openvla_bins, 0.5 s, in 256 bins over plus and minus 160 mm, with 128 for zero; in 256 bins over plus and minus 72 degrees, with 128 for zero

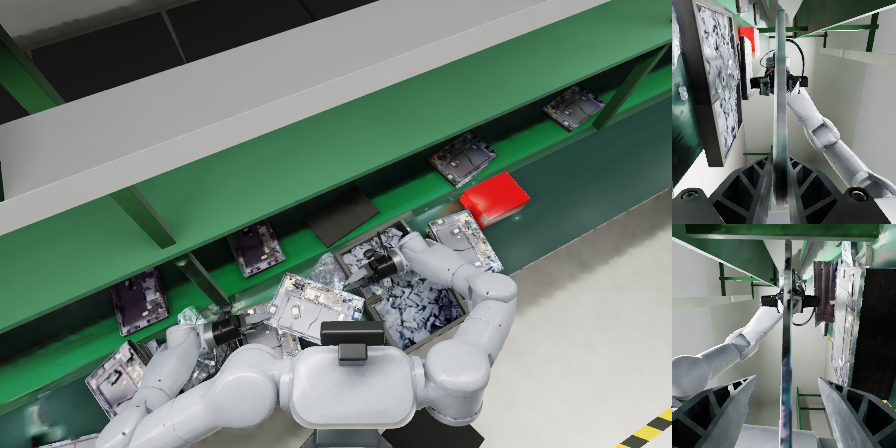R 35 184 1136, -88 42 -23, 1 50 87, 41. L -191 272 1092, 95 -27 13, -2 -48 -88, 8. Camera 1292, -1 -48 -88

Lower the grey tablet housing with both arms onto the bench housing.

95 145 120 128 128 127 59 127 129 128 127 128 129 0
